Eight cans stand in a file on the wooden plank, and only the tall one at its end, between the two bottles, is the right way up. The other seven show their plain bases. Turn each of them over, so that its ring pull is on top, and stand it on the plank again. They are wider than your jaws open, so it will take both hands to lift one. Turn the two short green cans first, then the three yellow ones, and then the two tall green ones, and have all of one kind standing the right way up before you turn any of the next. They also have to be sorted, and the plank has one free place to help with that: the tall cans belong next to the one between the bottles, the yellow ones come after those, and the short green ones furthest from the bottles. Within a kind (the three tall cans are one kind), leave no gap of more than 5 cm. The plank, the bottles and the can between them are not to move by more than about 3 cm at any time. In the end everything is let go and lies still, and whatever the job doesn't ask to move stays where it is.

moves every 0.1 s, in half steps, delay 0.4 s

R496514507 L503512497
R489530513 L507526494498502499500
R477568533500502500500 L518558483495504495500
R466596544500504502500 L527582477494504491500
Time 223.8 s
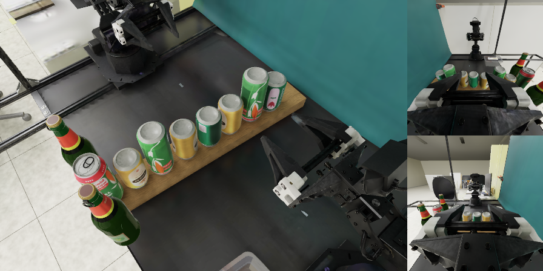C556 R526591316440489579580500560063 L473600383564508423423502436064

R456622555 L534604473491506490500
R450632556502502501500 L534612471487506491500
R453636560504504501500 L536616472487506491500
R453636558505504503500 L537616474487506491500
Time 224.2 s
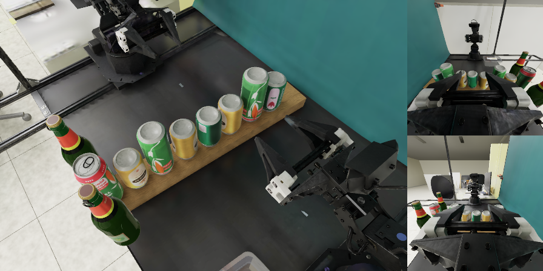C556 R524598320441489580581500559063 L475607381562506422422501438064

R449628559506502507500 L537614476485504491500
R448624561506502507500 L539606474483504490500
R454608553505502505500 L535590475490504492500
R458592546505502505500 L530578480497504497500
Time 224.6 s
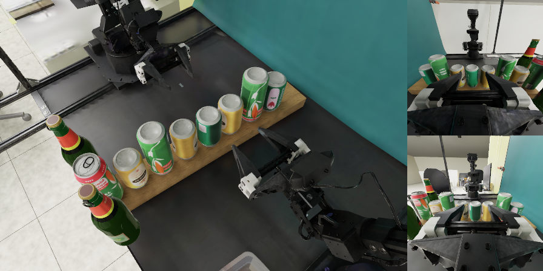C556 R516623331443490582582499557063 L481628374559499419419501441064

R469558531505500505500 L524550488500504500500
R478534520503500505500 L516528492
R486508510503500505500 L512508497
R490494502 L508496500
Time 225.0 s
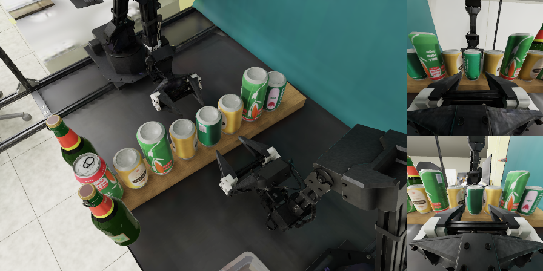C556 R509647342445489583583499555063 L487648369556494418417501444064

R494486500 L504488501
R493484498 L505486503
R495484497 L505486503
R495484497 L505486503
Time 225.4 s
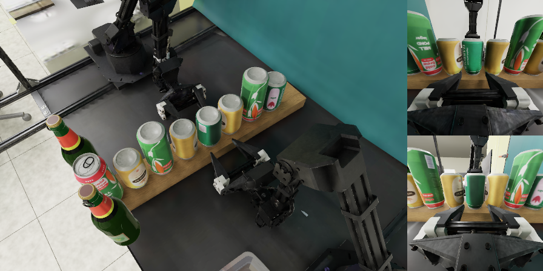C556 R506655346446488583584499554063 L489656368555495416416500445064

R493484498 L505486503
R498486500 L505488503
R498486500 L502492501
R499488502
R500494500
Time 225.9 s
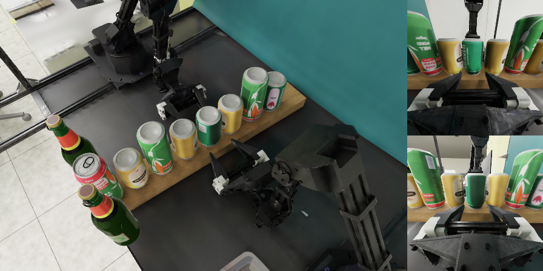C556 R505655345446488583584499555063 L489655368555495417416500445064

hold
hold
hold
hold
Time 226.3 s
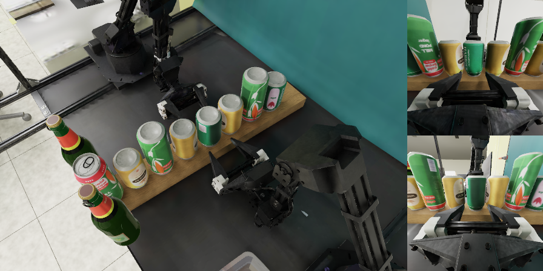C556 R505654345446486583584499555063 L490654368555494417417501445064

R489496513 L509498485497500497500
R475496525 L517496469492498494500
R467496540 L523498455490498494500
R466496544 L523504446493502496500
R473500538 L522508457
R482502534 L518510466
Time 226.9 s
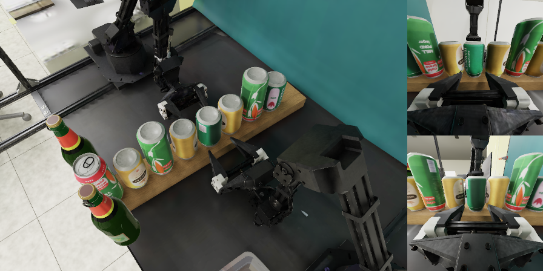C556 R504653347446486583584500555063 L491653367556492417417501444064

R490502523 L509510477
R491506513 L507510486
R493506506 L504510491
R497506505 L502510493
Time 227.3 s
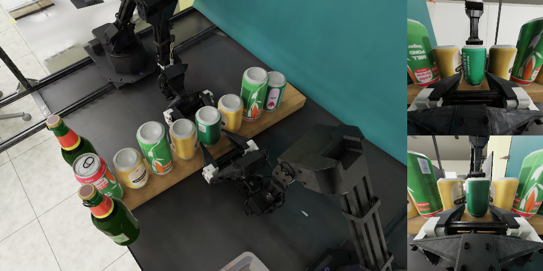C556 R499652353446486583584501555063 L495652360555486418417502444064

R497506503501498498486 L501508496500500502485
R498506500500498498486 L499508496500500502485
R500506498501498498487 L498506499500500502486
R501508498 L498508500
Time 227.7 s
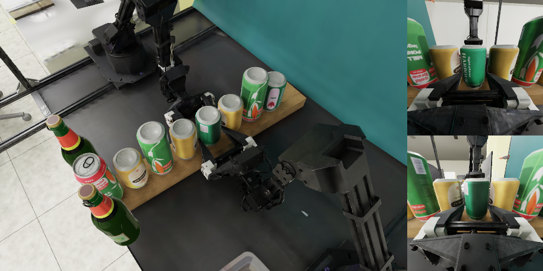C556 R498652355446486583584501554064 L496653359555486418417502444064

R500482500 L499486496
R497460503 L502460493
R495400505 L501404496
R495352505 L499356496
R495324505 L499328496
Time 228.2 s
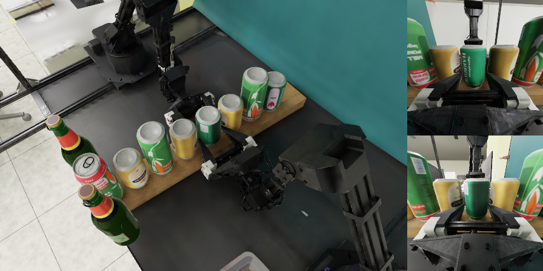C556 R498652355446486583584501555064 L496653359555486418417502444064

R497318505 L501320496
R502332510508498492490 L508334500500500492490
R510346514512498484490 L516348504507500486490
R530384527528498464490 L536388518522500465490
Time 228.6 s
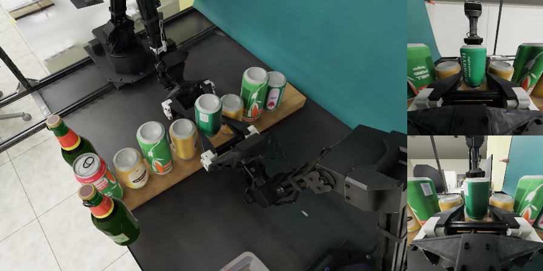C556 R498637354446488583584501555064 L496637358555489418417502444064

R547418539541498444490 L553420530534500446490
R570452556558496419490 L578454546550500421490
R585470567568496404490 L593470557562502405490
R593476571574496394490 L601478563569502398490
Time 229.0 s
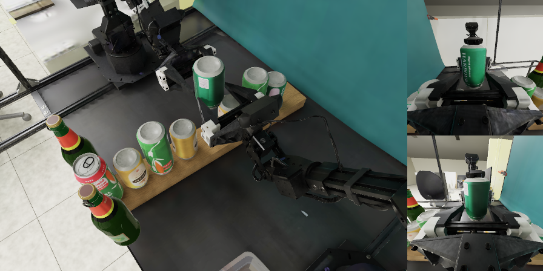C556 R500610356444487582583494555064 L498610359555488417418509444064

R596478574575496392490 L603478564572502395490
R596480574575496392490 L601482563572500397490
R594482575575494392490 L604482566572498397490
R593484571576494394490 L599482563573498399490
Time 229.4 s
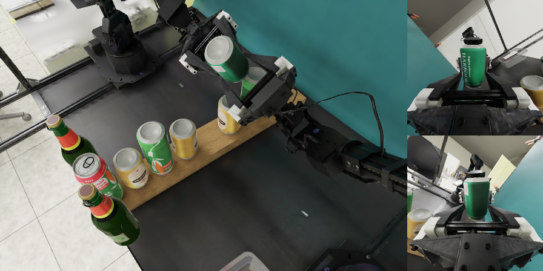C556 R513602364437490577565438545064 L511602368550490414437564456064

R590484570576496394490 L597482564573498399490
R590484568576498396490 L593484565573496400490
R590484568577498398490 L593482565573496400490
R589508566577498399490 L591506563572494401490
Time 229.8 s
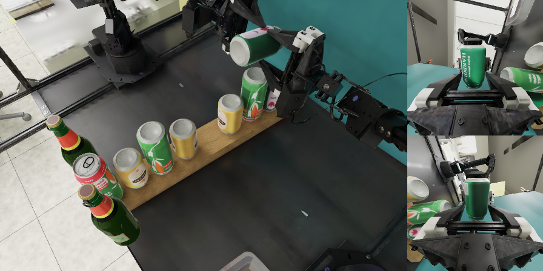C556 R530599375431500573505400505064 L528599379545498411497600497064

R587530564577498399490 L588528562571496399490
R576556555568498412490 L578552554562496412490
R566566547560498427490 L566562547551496427490
R551558536543500450490 L550554535534496448490
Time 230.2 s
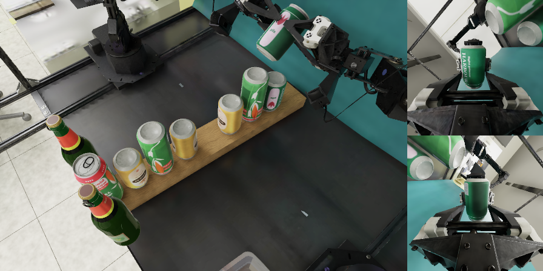C556 R545598385433511573444427460064 L542598389548510413558571540064

R536542528529500468490 L536540526520496466490
R521520519517500485490 L523516517508496483490
R512504513509500496490 L516502512500496494490
R509496510 L510494508
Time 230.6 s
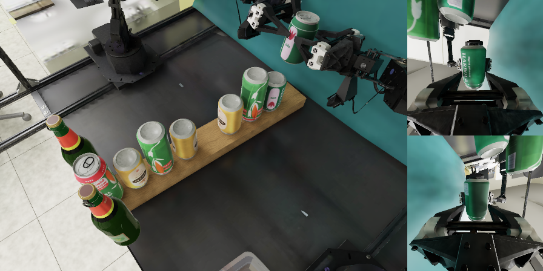C556 R557609393438517577421486440063 L554609397556516418581512558064

R509494510 L508494508
R508494508 L508492508
R508494508 L508492508
R506496509 L508490506
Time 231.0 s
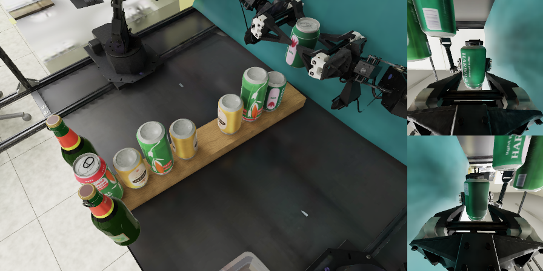C556 R560614395439516578421498439063 L557613399558516420581499558064

R506494507 L505492505
R505494505 L505492505
R505496503 L505494503
R505498503 L504496501
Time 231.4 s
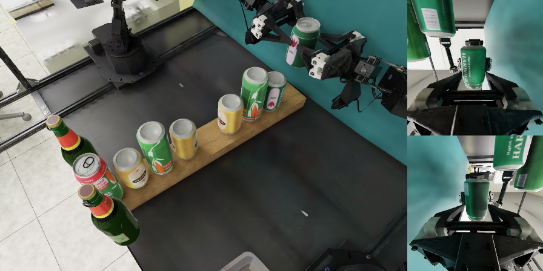C556 R560614395439515578421499438063 L557613399558515420581499559064

L505496503
hold
hold
hold
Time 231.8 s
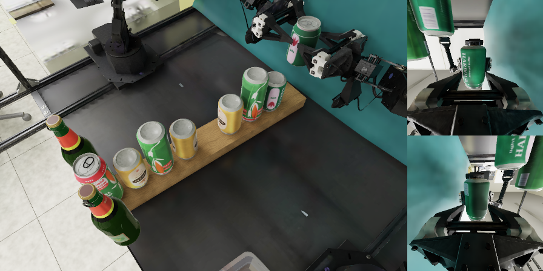C556 R560613396439515578421499438063 L557613400558514420581498559064

hold
R500526498 L498524500
R499548496 L499546504
R500590492 L495588503
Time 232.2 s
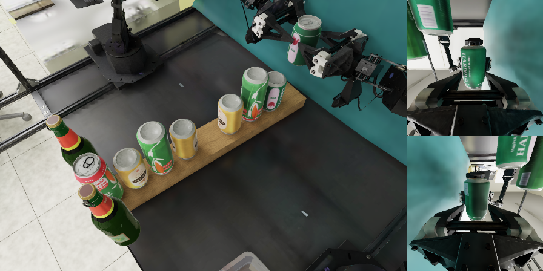C556 R561612396439514578421500439063 L558612400559514420581499559064

R499622490 L490618501
R498628486495500503490 L488624503
R498616484 L486614503
R496594485 L486592502
R498578486 L486574503
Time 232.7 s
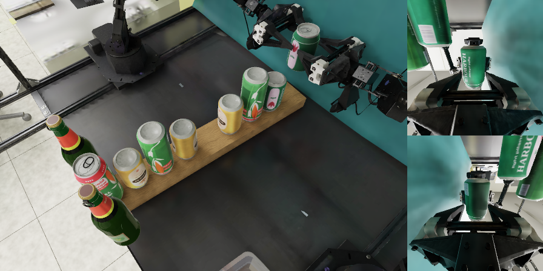C556 R562621397440513579420502439063 L559621401559513421580497560064

R498558486 L487558505
R498546486 L487546505
R499538488496498501504 L486536503
R498536486 L487534505
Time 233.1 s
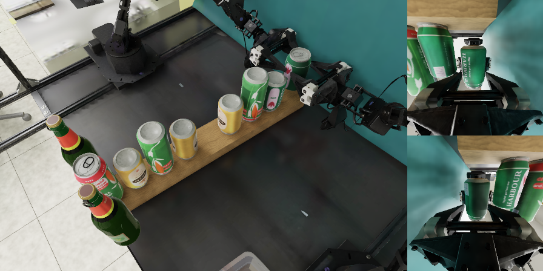C556 R562638396440513579420501440063 L559638401559513421580498560064

R498520486496498501514 L487518507500500502514
R500506484 L486502510
R505496478 L479494516
R503490472 L472490513
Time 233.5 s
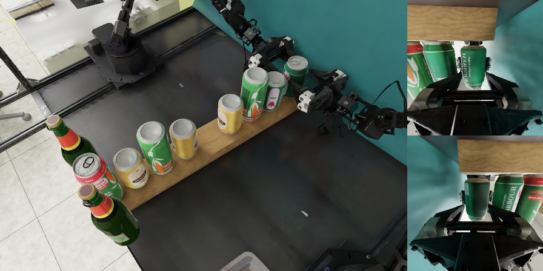C556 R562645396440514579420501440063 L559645401559513421580498560064

R512482460 L460484523504506499500
R522478449 L455480534505506497500
R516484448 L452486531505506497500
R506492453 L453494518505506497500
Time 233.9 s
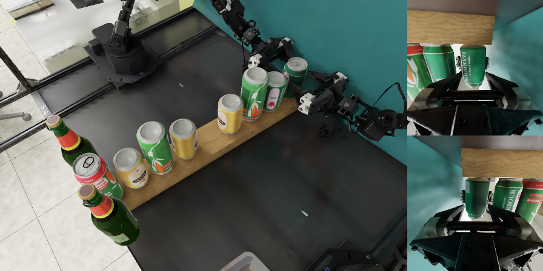C556 R563646396441515579420502440063 L559645403561513422579501561064

R470496448497500505500 L435502482505512497500
R439500439497502503500 L422504454505516497500
R412498432497504503500 L410504439505518497500
R400504427497504503500 L401506428505518497500
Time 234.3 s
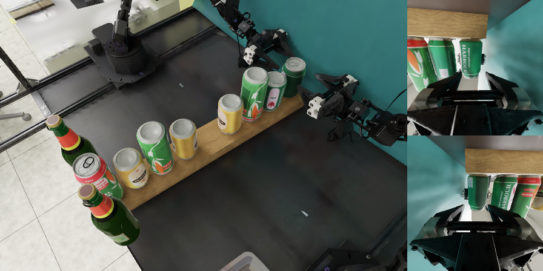C556 R567644390441515580420502441063 L555643409562513422578502562064

R420506438497504505500 L413504436503516497500
R444504452495502505500 L434504451503514497500
R471502468495500505500 L455506470504512499500
R485504475 L466506480504510499500
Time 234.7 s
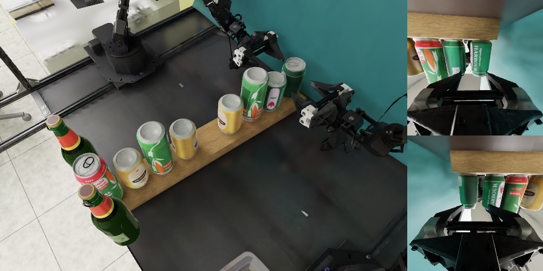C556 R559643382445514582417502444063 L546643406559513421580501560064

R491502482 L471504485503508497500
R489504482 L471504485505508497500
R489504482 L473504484505508497500
R489504482 L474504486505510497500
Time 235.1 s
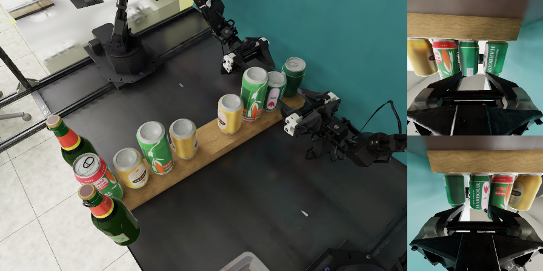C556 R552643377447514583416501446063 L539643400557513419582501557064

R490504486 L478506487504508499500
R491500490 L485502491
R494502493 L492500494
L495502497
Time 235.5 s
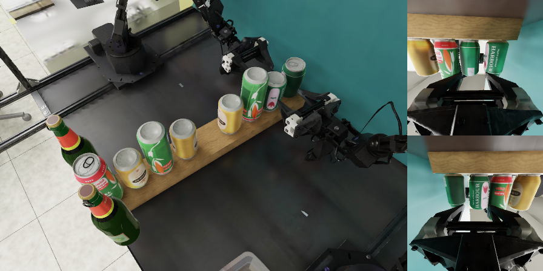C556 R552644376447514583416501446063 L538643400556513418582500557064

hold
hold
hold
hold
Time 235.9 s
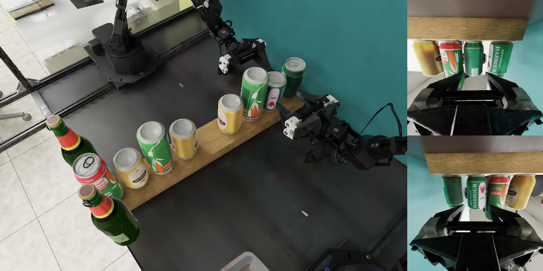C556 R550644375446514583416500445063 L536643398554514417584500554064

hold
R493500520 L515498486
R483498539 L529498470
R475502554 L540498455
R471508557 L543504452
R477514545 L536510462
R487514536 L528510474
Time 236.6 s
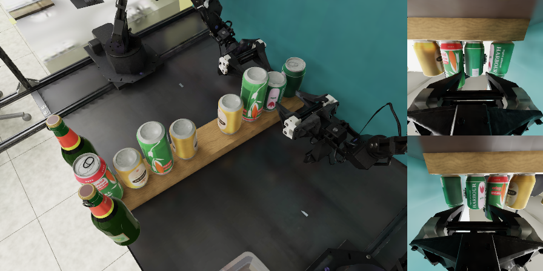C556 R550643376445514582417500445063 L536643397554514417584499554064

R496512524 L521510486
R495512514 L514508490
R501508510501500498487 L509504496500500500486
R500506506501500498487 L508504498500500500486
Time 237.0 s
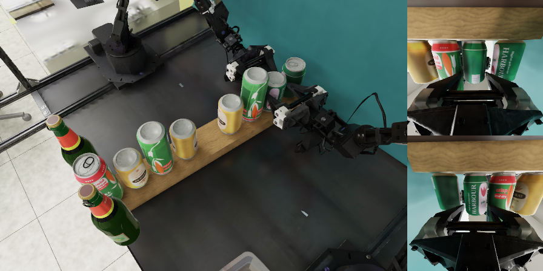C556 R545644383445514582417500444063 L541644390553514417584499554064

R503504503502500500487 L504502501500500500487
R504506501 L503502503
R501480506 L506480499
R498456509 L507456496
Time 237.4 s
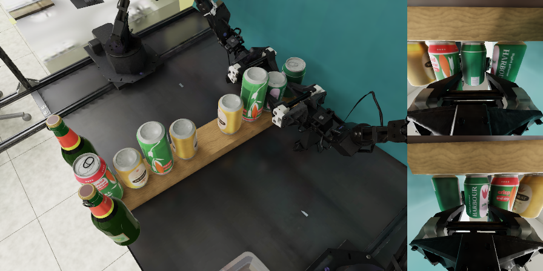C556 R545644385445514583417499445063 L542644389554514417584499554064

R498400509 L508400498
R500350508 L510348498
R500316508507500496490 L510312498499498490490
R499308511509500496490 L508306498501498489490
R499320511509500496490 L508316500499498490490
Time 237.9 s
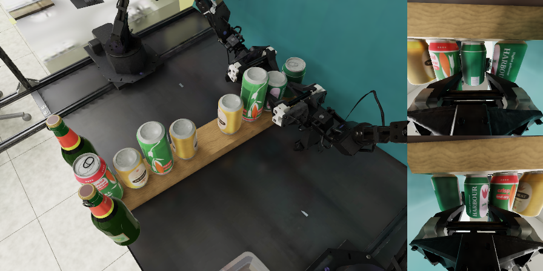C556 R545642384445516582417497445063 L542642389553516417584501554064

R498330509509500496490 L508328498499500490490
R501372510502500501490 L510368499495500497490
R499406511500500508490 L510404498491500504490
R501446512485500531490 L513444501478498526490
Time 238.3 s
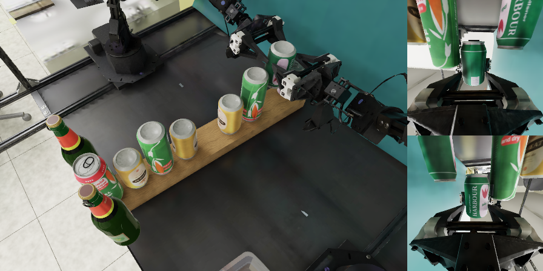C556 R545616384445516582417496445063 L542615389553516417584502554064

R506468515471500549490 L513466503464498546490
R509480520455500576490 L518476508448498571490
R515494525441502592490 L526490514436498589490
R515504525435502601490 L527498516430496599490
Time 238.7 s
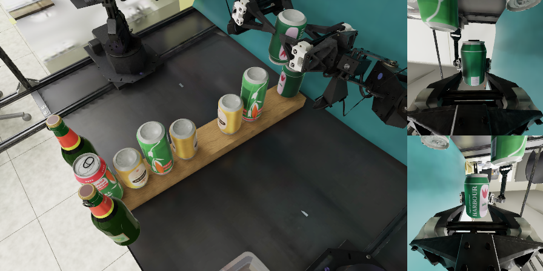C556 R545598385444516581417490445063 L543598389552516416584509554063

R515506525432502604490 L526504514428496603490
R512512524430502607490 L524508512428496605490
R510512522430502607490 L519508511426496606490
R506514517431502609490 L515512509426496606490
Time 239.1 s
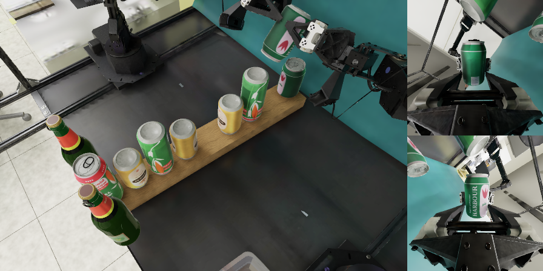C556 R546596385437513577435437458063 L544596390545512412566562542063

R499520511429502609490 L509516504427496608490
R493522506429502609490 L500520500427496608490
R488520503427502610490 L496518499427496608490
R485520500427500610490 L494518500425496608490
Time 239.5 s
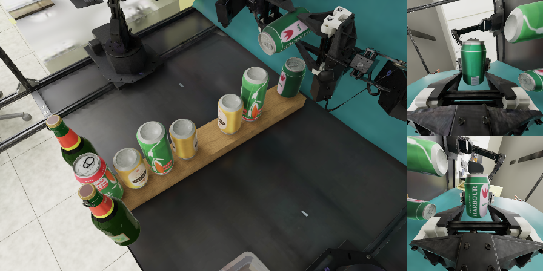C556 R548598387433503574492400497063 L546598392542502409508600505063

R485516498429500609490 L491516496427498608490
R485522498438502595490 L491524498436498595490
R487528497447502582490 L489528499446496580490
R487530499463502557490 L492532500463496557490
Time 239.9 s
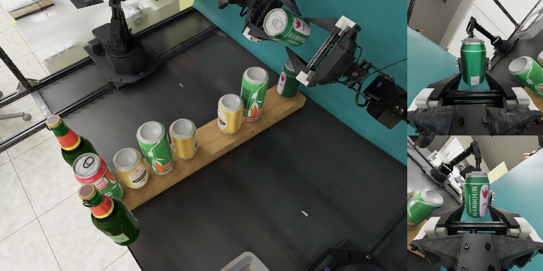C556 R548601387436492576555426538063 L545601391546491411445575464063

R492528502477502539490 L495530503475496538490
R497518505489502521490 L499520504487498520490
R502506508497502511490 L503508505494498508490
R504502507 L506504507
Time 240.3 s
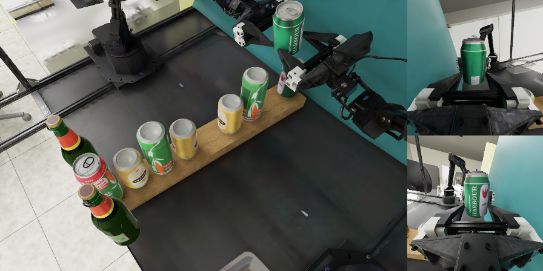C556 R545605386443488581582485556063 L542605390552486416417516446063

R504500507 L505504505
R504502507 L505504505
R502502508 L506502507
R501500506 L505504505
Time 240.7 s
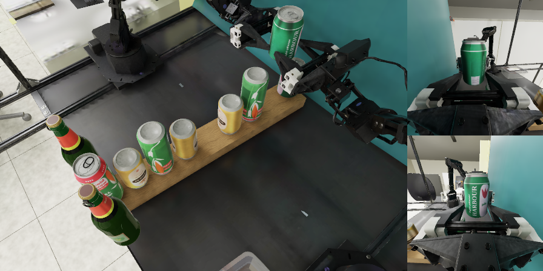C556 R544607385444487582583498556063 L541608390554487417416503445063

R501500506 L505500503
R503498505
R501496504
R499496502 L502496501
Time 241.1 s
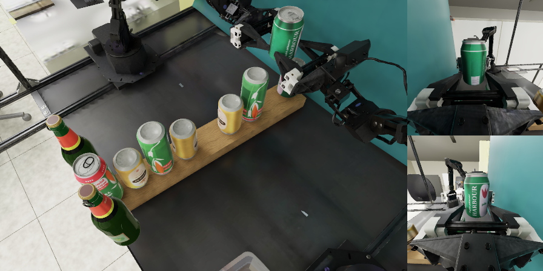C556 R545608385445486582583499556063 L542608390554487417416502445063

R499496504 L500496502
R499494502
R499496502
R498496499
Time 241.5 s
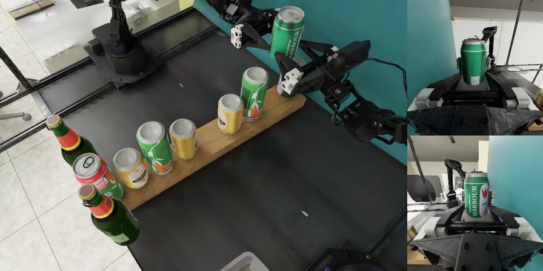C556 R545608386445486582583500555063 L542608390554486417416501445063

hold
R498498500
R498496499
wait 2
R500522500 L498522500
R502546500 L499546504
R503590495 L499590504
R504620491 L497622503
R505638488 L494640501
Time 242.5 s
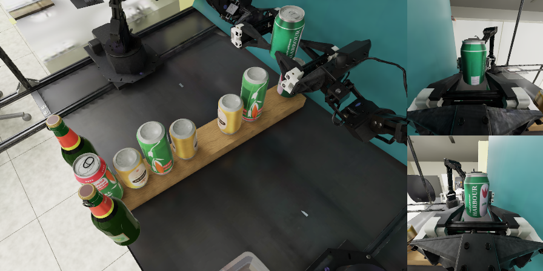C556 R545608386445486583583500555063 L542608391555486417417501445063

R504644484 L495646503
R504630484 L494632501
R505614486 L494614501
R506582490 L497584503
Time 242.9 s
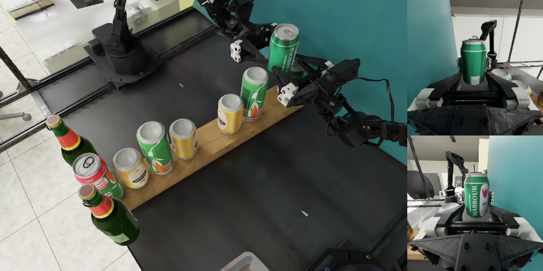C556 R545623387445486582583498555063 L542623391555486418417503444063

R506564492 L498566507
R508544492 L498546507
R508534492 L498536507
R508524492500500500504 L500528508
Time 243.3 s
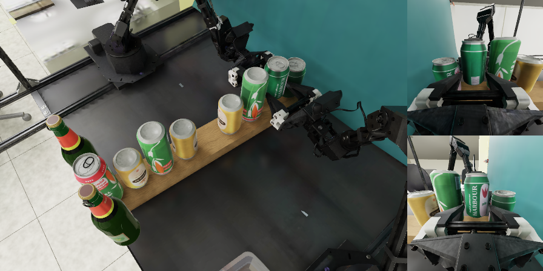C556 R545645386445487582583500555062 L542646391555487418417502444063

R508522492 L498524507
R510506491500500502514 L496508509498502500514
R512496489 L497498511
R514498482 L492500517
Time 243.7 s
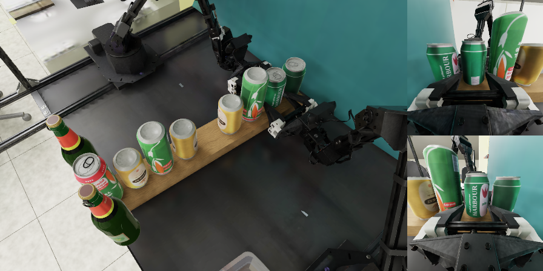C556 R545654386445487582583500556062 L542654391555487418417502444063

R519498477 L489498521
R527498462 L478500535
R533500450 L466498546
R529494451 L463494542
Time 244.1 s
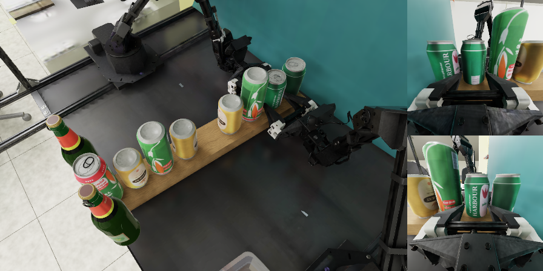C556 R545654386445485582583500556063 L542655391555486418417502444063

R517492454 L463490526
R478490446 L442490490
R449490437500498498500 L422488462
R400488416 L387488430498506500500
